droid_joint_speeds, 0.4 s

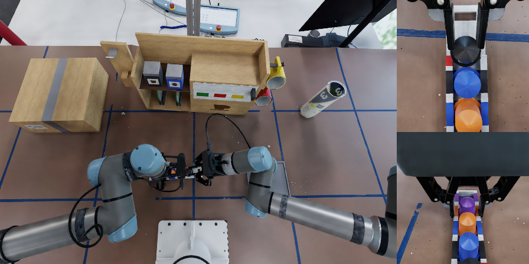R joints 19 -60 75 -12 110 -1, 307 2 36, -3 74 -67, 100 4 0, 25. L joints -19 -120 -99 -96 -103 10, 301 119 17, -1 0 -100, -100 -4 1, 47. Camera 196 -10 811, 34 -2 -94, -2 -100 2

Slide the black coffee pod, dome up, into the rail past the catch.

[-0.03, 0.10, -0.06, -0.04, -0.03, 0.00, 0.95, 0.00, 0.00, 0.00, 0.00, 0.00, 0.00, 0.92]
